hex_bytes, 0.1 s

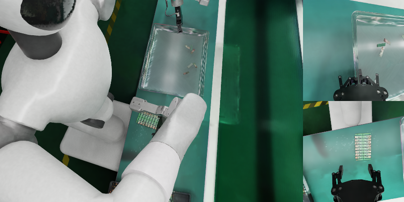R 25 737 174, -27 96 9, 32 1 95, 70. L 156 806 706, 22 91 -35, -17 -31 -93, 3. Camera 842, 0 94 35, 100 0 0

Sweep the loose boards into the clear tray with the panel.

8008008008008008000018017F5820800800800FFF
